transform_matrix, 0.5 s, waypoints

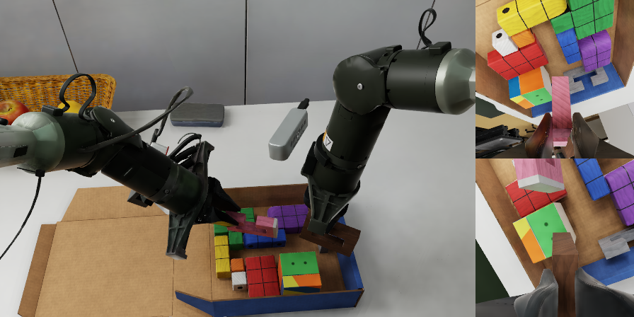R 243 -86 151, -10 14 -99, 89 -42 -15, 14. L 265 39 133, 1 -65 -76, 94 -25 23, 14. Camera -85 41 652, 66 -3 -75, -5 -100 0
right matrix: 0.438 0.893 -0.103 0.243 0.895 -0.424 0.136 -0.086 0.078 -0.152 -0.985 0.151; gripper: 0.014
left matrix: 0.340 0.940 0.007 0.265 0.713 -0.253 -0.653 0.039 -0.613 0.227 -0.757 0.133; gripper: 0.014

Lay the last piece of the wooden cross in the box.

right matrix: 0.803 0.596 0.002 0.298 0.596 -0.803 -0.010 -0.101 -0.004 0.010 -1.000 0.127; gripper: 0.000
left matrix: -0.043 0.999 0.019 0.266 0.819 0.046 -0.571 0.031 -0.571 -0.009 -0.821 0.107; gripper: 0.000
